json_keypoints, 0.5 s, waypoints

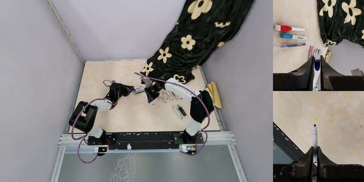R 246 -41 117, -2 48 -88, 64 -67 -38, 8. L 366 88 110, 79 -46 -41, 33 -25 91, 13. Camera -159 27 963, 50 2 -87, -1 -100 -3
{"right": {"points": [248.7, -99.1, 222.3, 237.2, -31.9, 122.6, 255.2, -50.8, 111.8]}, "left": {"points": [272.0, 143.2, 159.3, 371.8, 83.8, 124.7, 361.1, 92.2, 94.9]}}

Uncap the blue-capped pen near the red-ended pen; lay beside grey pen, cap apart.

{"right": {"points": [181.4, -206.9, 200.4, 201.1, -164.9, 89.3, 211.4, -181.8, 86.5]}, "left": {"points": [272.1, 157.7, 185.3, 352.0, 126.5, 100.8, 343.4, 140.8, 89.7]}}
